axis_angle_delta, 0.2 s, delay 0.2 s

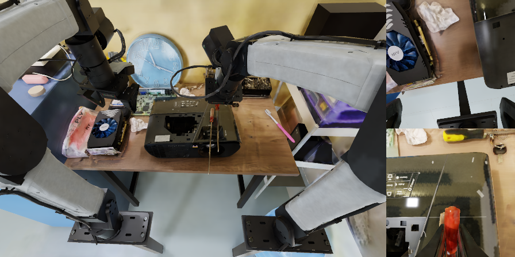R 345 -61 167, 46 9 -88, 4 -100 -8, 14. L 274 232 209, 5 0 -100, -20 -98 -1, 98. Camera -80 -6 548, 63 4 -78, 4 -100 -2

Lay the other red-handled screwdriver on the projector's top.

right position: -0.1 0.0 -2.3; rotation: -0.08 0.66 0.75 5.8; gripper: 0.0
left position: 0.0 0.0 0.0; rotation: 0.61 0.22 0.76 0.1; gripper: 9.8
